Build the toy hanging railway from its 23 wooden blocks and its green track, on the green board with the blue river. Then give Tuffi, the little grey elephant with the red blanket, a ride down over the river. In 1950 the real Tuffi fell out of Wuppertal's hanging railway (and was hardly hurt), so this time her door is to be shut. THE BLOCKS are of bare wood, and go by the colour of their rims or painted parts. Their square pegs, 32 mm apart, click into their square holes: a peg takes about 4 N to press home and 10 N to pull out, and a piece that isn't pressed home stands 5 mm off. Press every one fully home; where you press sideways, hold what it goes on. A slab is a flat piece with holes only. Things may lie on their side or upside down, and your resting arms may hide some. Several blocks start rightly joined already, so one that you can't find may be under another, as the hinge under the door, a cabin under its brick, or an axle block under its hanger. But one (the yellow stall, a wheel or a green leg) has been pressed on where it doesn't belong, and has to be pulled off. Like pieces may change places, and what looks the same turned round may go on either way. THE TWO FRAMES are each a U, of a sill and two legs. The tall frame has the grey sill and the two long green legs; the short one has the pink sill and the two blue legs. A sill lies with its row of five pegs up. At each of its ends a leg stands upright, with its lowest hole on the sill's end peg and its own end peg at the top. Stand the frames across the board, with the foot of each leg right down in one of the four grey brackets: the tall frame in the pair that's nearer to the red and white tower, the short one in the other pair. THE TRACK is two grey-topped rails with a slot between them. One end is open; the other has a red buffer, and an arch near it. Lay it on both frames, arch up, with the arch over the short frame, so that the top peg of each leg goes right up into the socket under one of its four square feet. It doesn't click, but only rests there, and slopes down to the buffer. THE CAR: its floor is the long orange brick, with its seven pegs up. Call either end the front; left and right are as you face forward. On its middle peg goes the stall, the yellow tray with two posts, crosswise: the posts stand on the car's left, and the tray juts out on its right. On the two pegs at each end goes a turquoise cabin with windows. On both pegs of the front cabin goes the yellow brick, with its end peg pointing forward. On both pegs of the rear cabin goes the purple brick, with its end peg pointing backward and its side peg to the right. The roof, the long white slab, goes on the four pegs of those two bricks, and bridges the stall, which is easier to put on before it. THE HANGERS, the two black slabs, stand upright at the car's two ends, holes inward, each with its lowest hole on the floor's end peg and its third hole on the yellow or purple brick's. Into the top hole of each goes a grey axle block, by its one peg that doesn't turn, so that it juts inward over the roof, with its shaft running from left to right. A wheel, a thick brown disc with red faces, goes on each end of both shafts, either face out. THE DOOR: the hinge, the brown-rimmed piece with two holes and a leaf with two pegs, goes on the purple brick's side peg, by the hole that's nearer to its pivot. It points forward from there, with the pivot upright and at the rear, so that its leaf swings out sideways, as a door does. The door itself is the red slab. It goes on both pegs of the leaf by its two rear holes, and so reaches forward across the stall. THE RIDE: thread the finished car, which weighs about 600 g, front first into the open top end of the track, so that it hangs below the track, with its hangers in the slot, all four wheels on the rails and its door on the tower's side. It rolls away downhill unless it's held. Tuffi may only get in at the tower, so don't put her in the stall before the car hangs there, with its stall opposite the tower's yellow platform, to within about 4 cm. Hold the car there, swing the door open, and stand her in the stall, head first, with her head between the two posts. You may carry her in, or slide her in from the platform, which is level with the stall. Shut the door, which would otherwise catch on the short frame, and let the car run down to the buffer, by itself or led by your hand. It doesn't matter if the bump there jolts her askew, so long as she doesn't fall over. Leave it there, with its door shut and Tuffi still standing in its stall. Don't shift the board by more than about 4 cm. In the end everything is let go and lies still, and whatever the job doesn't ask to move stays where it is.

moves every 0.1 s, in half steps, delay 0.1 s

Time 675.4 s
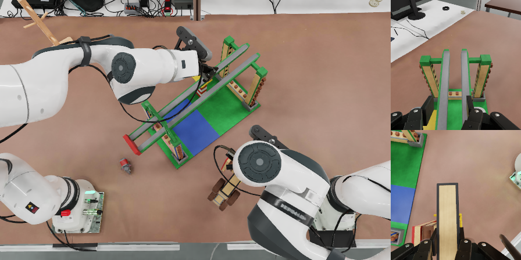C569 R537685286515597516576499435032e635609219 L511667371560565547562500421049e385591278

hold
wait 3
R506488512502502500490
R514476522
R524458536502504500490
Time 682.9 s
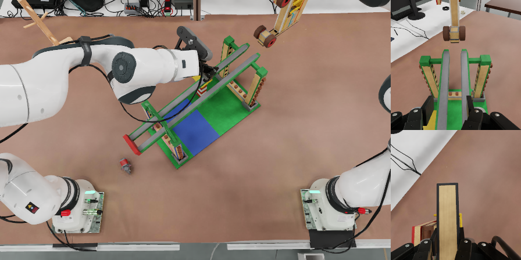C569 R581627426528594520560499420032e618604315 L511667371560565547562500421049e385591278

R492482492
R496494498
hold
R502506504
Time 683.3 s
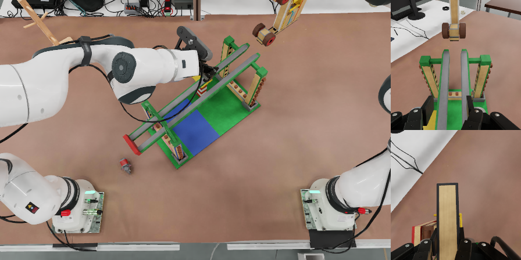C569 R579624425526594521561501421032e617604315 L511667371560565547562500421049e385591278

R502506504
hold
hold
R500496500
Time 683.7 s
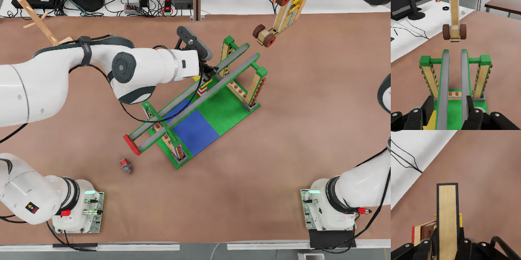C569 R579625425526594520562500421032e617605316 L511667371560565547562500421049e385591278

R500496500
R500496498
hold
hold
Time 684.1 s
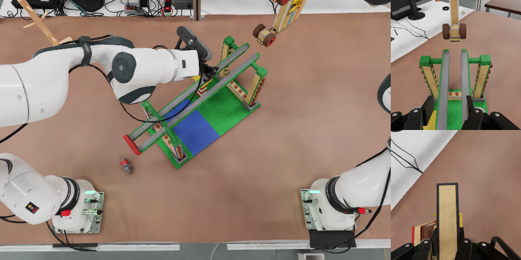C569 R579625425526594520562500421032e617605316 L511667371560565547562500421049e385591278

hold
R494502492
R488506486
R480510480
R474514476
R472516472
R472514468
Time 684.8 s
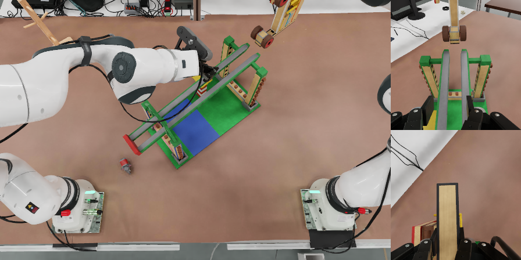C569 R577626424526595520563499423032e617604315 L511667371560565547562500421049e385591278

R472512466
R474512466502506500490
R476512466502506502490
R478514468500506502490
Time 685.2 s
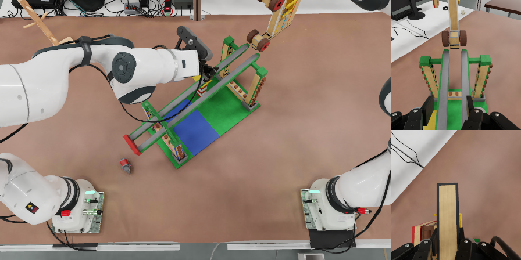C569 R572627421526594520564499423032e616604314 L511667371560565547562500421049e385591278

R480516472498506504490
R482520474498506506490
R486522476494506510490
R490526478494506512490
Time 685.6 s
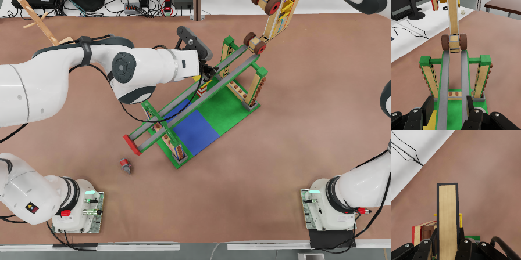C569 R569628419526594520564499423032e616603313 L511667371560565547562500421049e385591278

R498524482492506514490
R506522488492506514490
R510520490492506514490
R510522492492506514490
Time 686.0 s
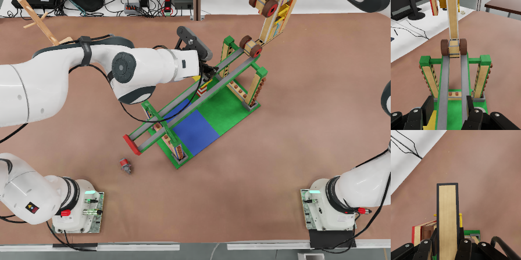C569 R568630418522596516563499423032e616603313 L511667371560565547562500421049e385591278

R510524494492504514490
R510526496490504514490
R514530498488502516490
R516536502486502520490
